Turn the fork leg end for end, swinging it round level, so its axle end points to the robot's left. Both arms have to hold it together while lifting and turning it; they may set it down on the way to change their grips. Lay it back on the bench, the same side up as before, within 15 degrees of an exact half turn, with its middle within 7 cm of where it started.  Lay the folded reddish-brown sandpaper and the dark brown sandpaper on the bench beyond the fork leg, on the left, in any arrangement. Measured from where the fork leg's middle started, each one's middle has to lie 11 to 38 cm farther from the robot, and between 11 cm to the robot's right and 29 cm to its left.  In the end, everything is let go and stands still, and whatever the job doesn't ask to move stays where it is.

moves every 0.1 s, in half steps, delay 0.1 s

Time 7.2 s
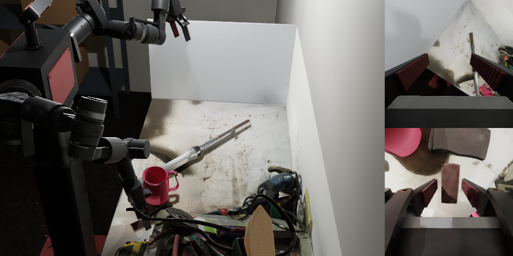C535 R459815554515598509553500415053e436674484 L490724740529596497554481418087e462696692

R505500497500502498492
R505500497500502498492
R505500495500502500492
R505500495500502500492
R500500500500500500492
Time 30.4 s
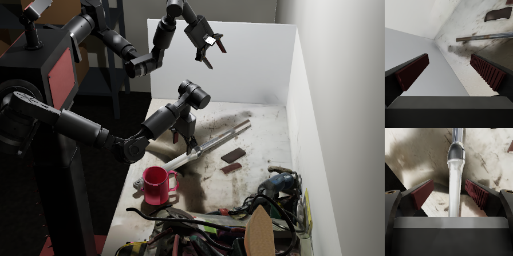C535 R490796638494595530570525433069e449732549 L529740705545587520431549447087e456732699

L476614416524552527500e476548513
L465612427520546528500e478542513
L460604438516540527500e481536512
L459592451513534524500e481530510
L462576464510526519500e484526508
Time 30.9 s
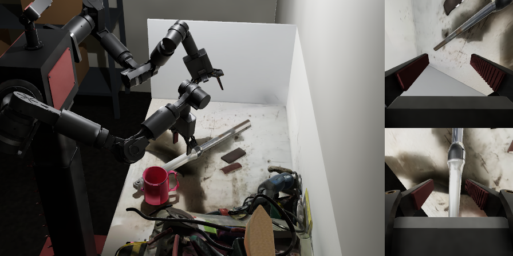C535 R490796638494595530570525433069e449732549 L520767686532593520407535488087e451741702

L469556476507520514500e488520505
L483532487504512507500e493510502
L493512496e498504501
L498504500
hold
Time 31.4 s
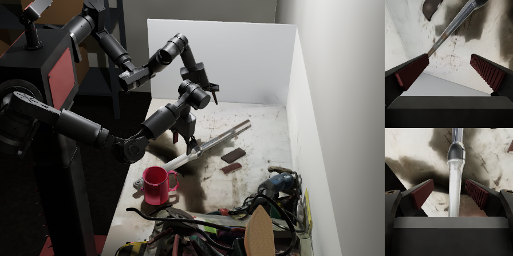C535 R490796638494595530570525433069e449732549 L516775683528594520404529499087e449745703

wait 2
L503500497500502500500e502498500
L513504489500510500500e508498508
L524508479498522501500e516498520
L530514470496530501500e521498532
L532520465496536501500e525498541
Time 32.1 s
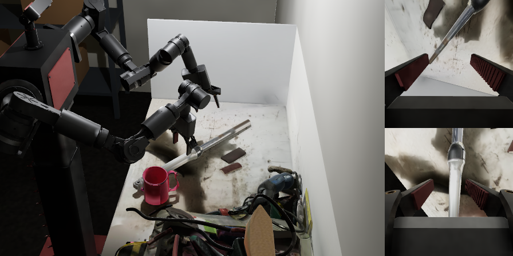C535 R490796638494595530570525433069e449732549 L520777677530594514405529513087e452744707

L529526460497542503500e527496548
L523532458497544505500e528496552
L512540460494544507500e527496556
L499544465494542509500e524496560
L489548468493540511500e523494557
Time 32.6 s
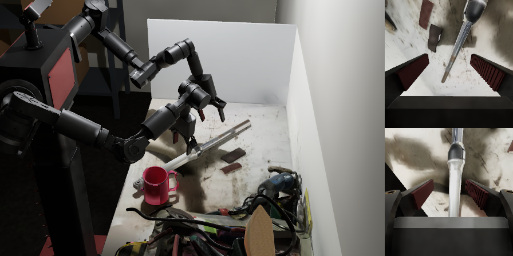C535 R490796638494595530570525433069e449732549 L523786665527596497417525549087e458743719

L482548473495536511500e519494554
L476544482495530511500e515494547
L478536490496524509500e511496540
L481528493496516507500e509496531
L488518497499508506500e506496518
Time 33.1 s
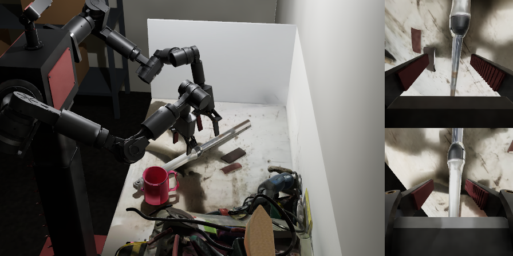C535 R490796638494595530570525433069e449732549 L518796660516598486430521568087e462742730

L496508501e502498507
hold
hold
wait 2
R500510500 L498510500500500500485
R499522498 L498522500500500500485
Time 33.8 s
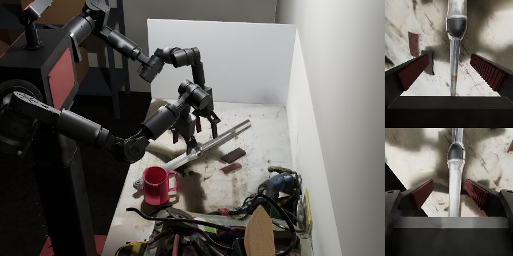C535 R490796638494595530570525433069e449732549 L517798659515598486431520569084e462742732

R499526496 L496530501500500502488
R499528496500498502500 L494530500
R499526496 L494528500
R499526498 L494528500500498502500
R499522498 L496524501
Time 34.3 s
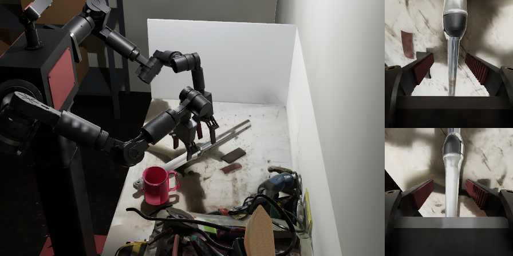C535 R491803636494595530570526433069e448734548 L516805660514598486430520569070e461745733

R499522498 L498524500
R498522500 L498522500
R500520500 L498520500
R500518500 L500518500
R500514500 L500514500
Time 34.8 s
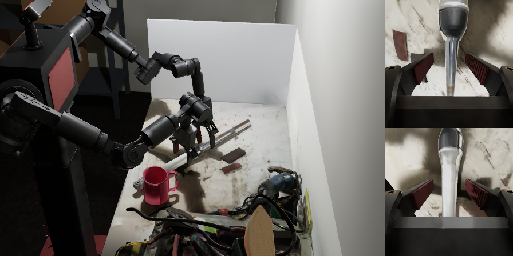C535 R491808636494595530570526433069e447736548 L516810660514598485430520568070e459747734

R500512500 L500512500
R500512500 L500514500
R500510500 L500510500
R500504500500500500460 L498504500500500500460
R500500500500500500460 L498500500500500500460
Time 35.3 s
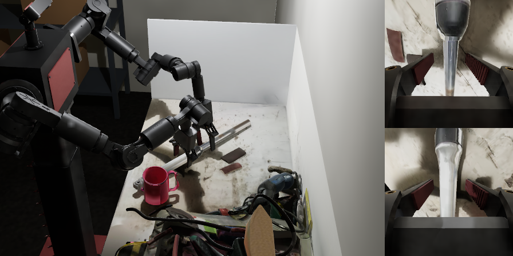C535 R491810636494595530570526433058e447737548 L516813660513598486430520568060e458747734

R500500500500500500460 L500500500500500500460
R500500500500500500462 L500500500500500500460
R500502500500500500463 L500500500500500500472
R500500500500500500463 L500500498500500500472
L500500498500500500472
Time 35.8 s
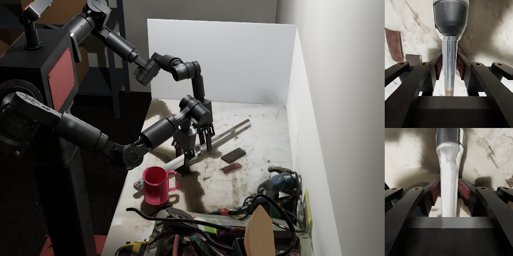C535 R491810636494595530570526433038e447737548 L516813660513598486430519569029e459747734

R500496500 L500492500
R500490500 L500488500
R500480500500502500490 L500480498500502500490
R498472501 L502474499
R499470504500502500490 L503468495498504500490
R500482502 L503478497
R500492502 L502492499
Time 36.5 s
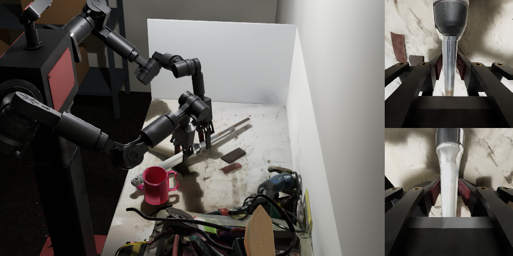C535 R489806637493595530568526431038e447736548 L515809660512598486431518570029e460746733

L502496499
L502496499
L502498499
hold
L502496499
L502496499
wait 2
R491492502500504500490 L497490497500504498490
R484484504500510500490 L491482494500510498490
R484484504500510500490 L491482494500510500490
R480488507500512498490 L491486494500514500490
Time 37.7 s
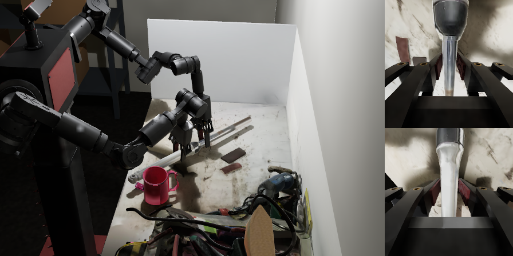C535 R487803637494595530564526428038e447737547 L514806659511598485435519574029e460745733

R477490509500516498490 L490488489500518500490
R475492508500516500490 L490490489500518500490
R475492508500516500490 L490490489500516500490
R475494510500518500490 L488492489500520500490
R476498513500520500490 L489494487500522500490
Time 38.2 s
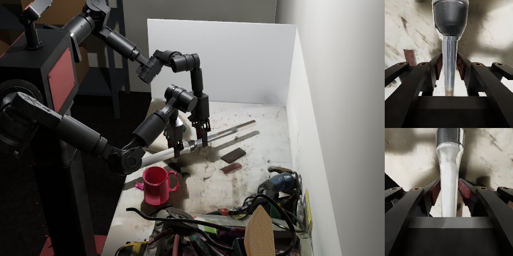C535 R481801639500595530552526418038e445741546 L511803656509598483448519583029e461743733

R476500513500520500490 L489496487500522500490
R474500512500522500490 L487496486500522500490
R474500512500522498490 L487498486500522500490
R476500513500522500490 L487498484500522500490
R476500515500522500490 L485498484500524500490
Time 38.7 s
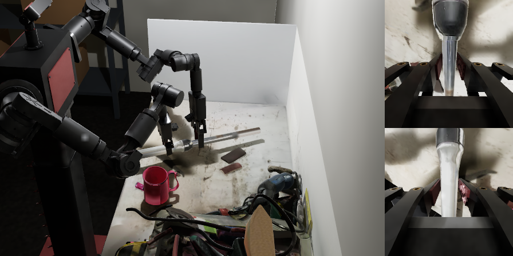C535 R474800643506595530533526409038e441745548 L508803653505598482466518592029e462742731

R475500516500524500490 L485498484500526500490
R477500517500526500490 L485500484500526500490
R477500517500526500490 L484500482498526500490
R479502517500526500490 L484498482498528500490
R480502522500528500490 L482498481500530500490
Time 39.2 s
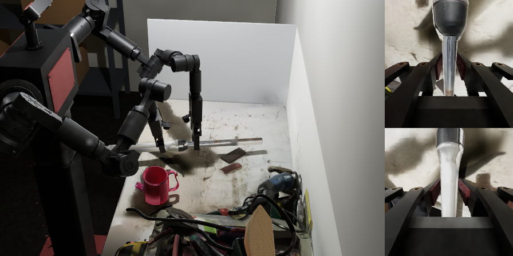C535 R469800647513595527511526404038e438748553 L504803649500598481489519598029e463740729

R480500522500530500490 L482498481500530500490
R480500522498530500490 L481500479500532500490
R482502522500532500490 L479500478500532500490
R486502523500532500490 L479500478500532500490
R486502523500532500490 L479500478500532500490
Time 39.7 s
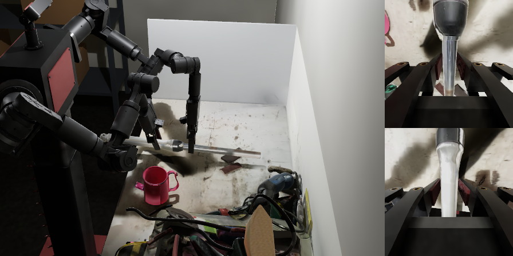C535 R465800652521595522482526405038e433749562 L499803644495598481519520596029e463738725

R490502522500534500490 L478500480500534500490
R492504523500534500490e495484536 L478502480500534500490
R494508523500532500490e500478533 L478506480500534500490
R497510520498530500490 L480508481500532500490
R500514516498530500490 L482512483500528500490
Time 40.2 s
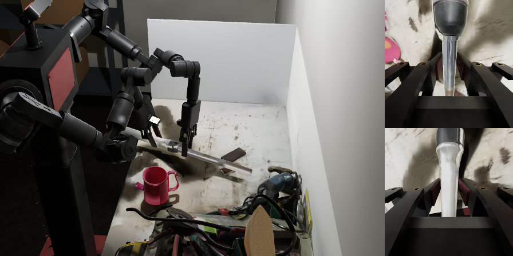C535 R464802657526595515453526415038e431747571 L494804639490598483548520586029e463735720

R500518516498526500490 L481516487500526500490
R500522515500522500490e503482519 L482520489500522500490
R501524513500520500490e510478511 L486522490500518500490
R503526505498510500490 L491524494500510500490
R502526500 L497524497
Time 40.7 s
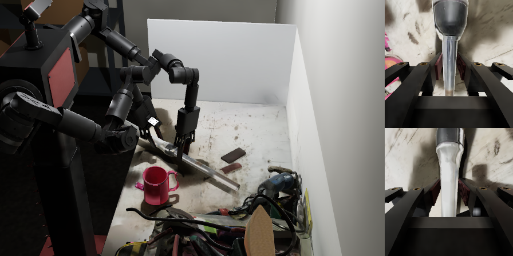C535 R464807661529595509438526426038e430744576 L490810636487598485564520574029e462735717

R500520498 L498520500e503496503
R500516498e515490489 L498516500e505492503
R500512498e519484488 L500510500
R502508499 L500506500
R504504501500500498535 L500506500500500500540
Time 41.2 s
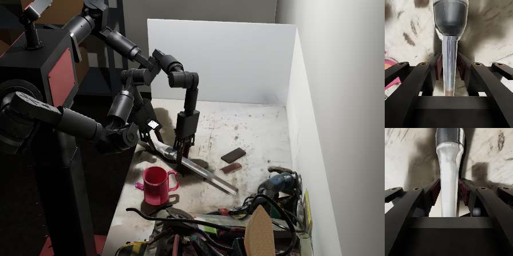C535 R464810661529595509437525426038e431743576 L490813637487598486564520574029e462735718

R501502502500500498535 L500504498500500502540
R501502502500500500532 L500502498500498502540
R500502500500500500514 L498500500500498500521
L498500500500500500505
hold
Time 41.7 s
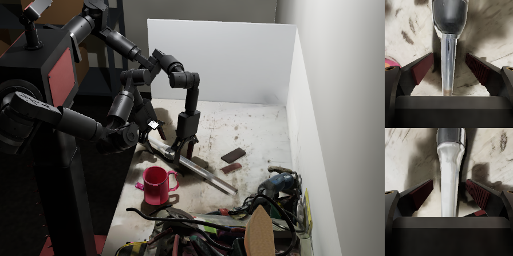C535 R464810661529595509438526426071e431742576 L491813636487598485564520575071e462735718

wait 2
R500490498 L498490500
R500478498 L498478500
R500474500e521474499 L500470500
R500472502e523470500 L500470500
R504480499 L500482500
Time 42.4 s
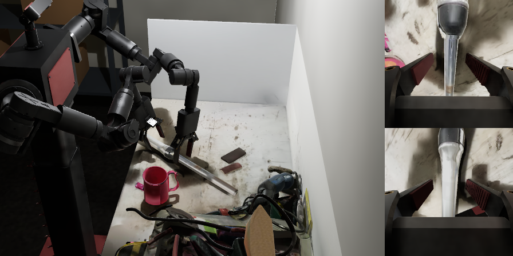C535 R463806662529595510439526425071e433740576 L490808636487598485564520575071e463733718

R502482499 L500482500e509482504
R500476498 L500474500e512478503
R500472500e516474502 L504470501
R502472500e518470500 L502472499
R502482500 L500482498
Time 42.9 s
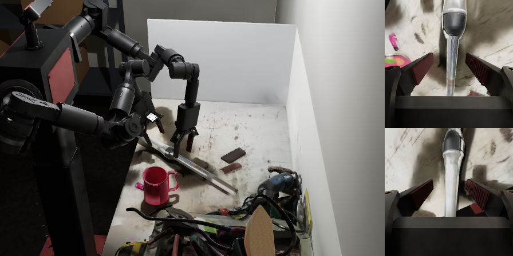C535 R463800661529595510439526425071e436736576 L490802636487598485564520575071e465730718

R502494500 L500492500
hold
hold
hold
R497500495500492502500 L503500505502490500500
R494500492498482501500 L506500508502482500500
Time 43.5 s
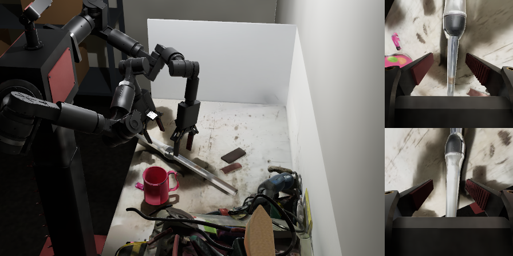C535 R463799661528595510440526424071e438734575 L490801636487598485561520577071e465729719

R489502485498472501500 L511502515502474500500
R486502480498466501500 L513502522502466500500
R490502475496464501500e526492455 L513502524504464501500
R492502475496462501500e525488457 L511502523504462501500
R496502474496462501500 L508502525502464500500
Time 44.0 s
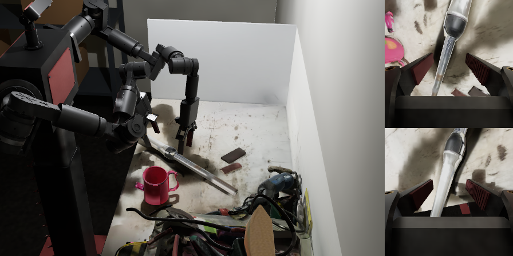C535 R460800656523596515468522408071e442734566 L493800641491598484533518593071e466732723

R496502474496464501500 L508504527502464500500
R497502472496464501500 L505504528504464501500
R499502473496464501500 L504502526503464503500
R500502473496464501500 L502502525501464502500
R502502474496464499500 L500502527501464502500
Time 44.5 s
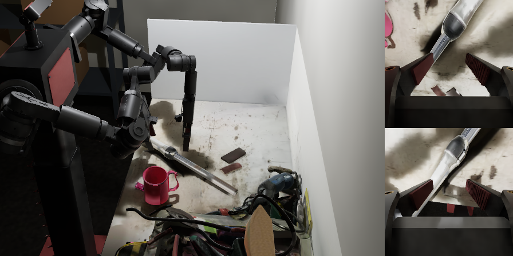C535 R459800650517597518503518402071e447732557 L495801647495599484498516599071e465736729

R502502474496464499500 L497504528503464503500
R504502474496464499500 L496502526501464502500
R508502475496464499500 L494502525501462502500
R511502474496464499500 L492502525501464502500
R511502474496464499500 L490502524501464502500
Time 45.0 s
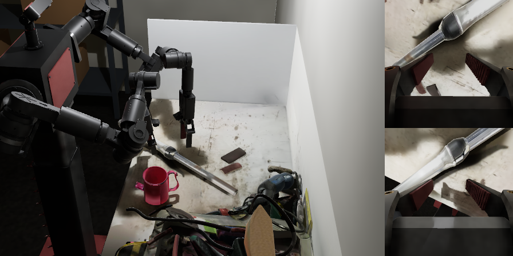C535 R460801643511597520539514409071e450729548 L494801654498599484463514592071e463740735

R513502474497464497500 L488502524501464502500
R514502477497464497500 L486504521501464502500
R516502477497464497500 L484504521499464504500
R517502480497464497500 L483502520499464504500
R519502480497464497500 L483502520501464504500
